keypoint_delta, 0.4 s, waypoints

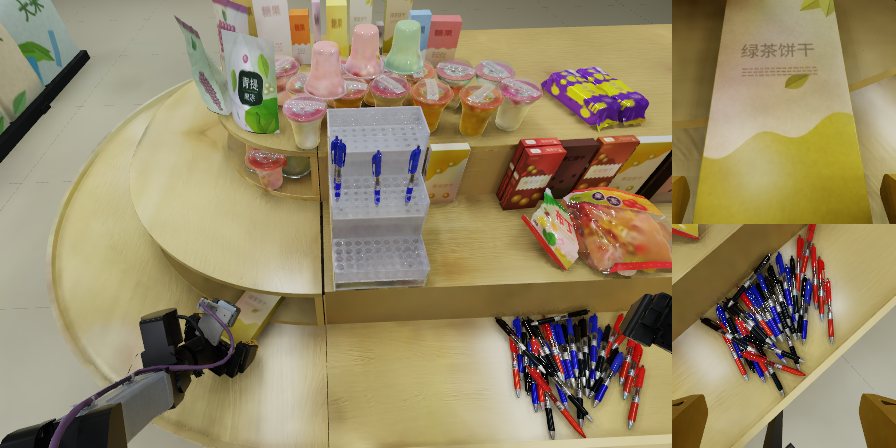R 430 458 190, 34 86 39, 77 -2 -63, 74. L -229 735 334, 38 63 68, 87 1 -49, 93. Camera 777, -1 75 66, 100 1 0

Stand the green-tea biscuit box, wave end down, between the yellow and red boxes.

R500500500503500497497500503 L503507511494501503501502498
